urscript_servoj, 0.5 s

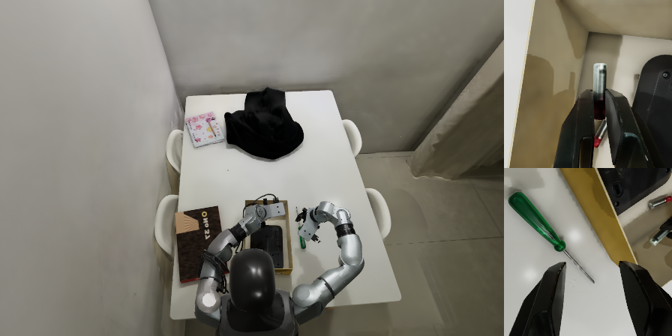R joints -85 -74 69 30 3 -57 65, 311 -194 132, 13 32 -94, 52 78 34, 39. L joints -89 9 -57 37 -12 50 -42, 377 -81 79, 33 -45 -83, -94 -14 -30, 9. Camera -94 23 1164, 54 -3 -84, -4 -100 1
servoj([-1.4802, -1.2927, 1.2026, 0.5253, 0.0594, -0.9912, 1.1413]) # right
rq_move(133) # right
servoj([-1.5528, 0.1656, -1.0012, 0.6415, -0.2121, 0.8692, -0.7311]) # left
rq_move(227) # left

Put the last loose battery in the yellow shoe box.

servoj([-1.4540, -1.2605, 1.1474, 0.6418, -0.2078, -1.2377, 0.9953]) # right
rq_move(132) # right
servoj([-1.4515, 0.0597, -1.0333, 0.9042, -0.1622, 0.6064, -0.6383]) # left
rq_move(255) # left
